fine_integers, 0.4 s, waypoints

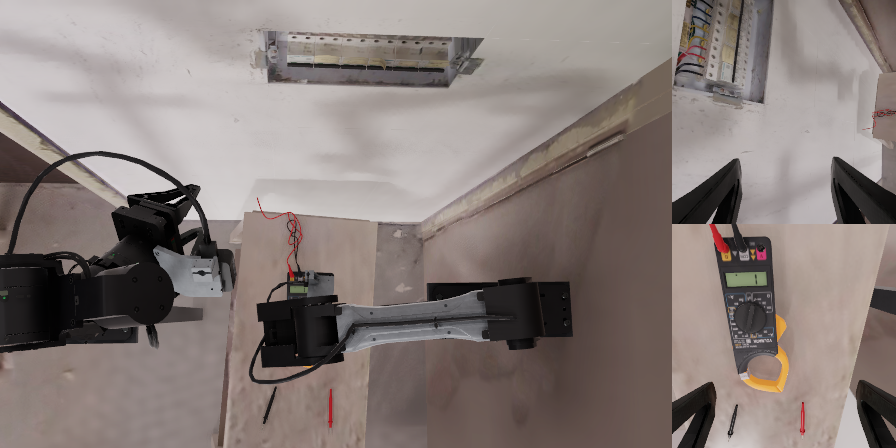R -15 -69 -465, 5 -5 -100, -3 -100 5, 97. L 115 109 161, 62 -51 -59, -73 -9 -68, 59. Camera -2 3 918, 14 -8 -99, -1 -100 8
-1473,-6938,-46469,30902,-459,819,9672,11549,10921,16110,-17723,20108,-13366,5862

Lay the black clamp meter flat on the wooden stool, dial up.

-1828,-3779,-41149,31486,-499,697,9786,11557,10928,16112,-17724,20103,-13365,5898
